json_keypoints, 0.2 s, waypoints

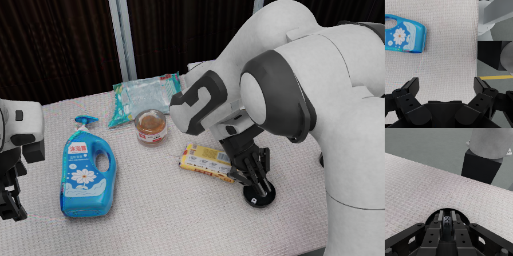R 370 -249 44, -71 -33 -62, -44 90 3, 10. L 324 247 296, -3 -1 -100, -100 -1 3, 85. Camera -111 45 949, 61 -15 -78, -24 -97 0
{"right": {"points": [454.9, -209.8, 118.5, 376.6, -262.8, 43.1, 363.2, -235.6, 44.0]}, "left": {"points": [327.8, 248.2, 416.1, 271.4, 245.8, 297.9, 376.3, 247.3, 294.5]}}

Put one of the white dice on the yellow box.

{"right": {"points": [470.0, -204.3, 168.9, 396.1, -237.2, 79.6, 385.5, -221.0, 84.7]}}
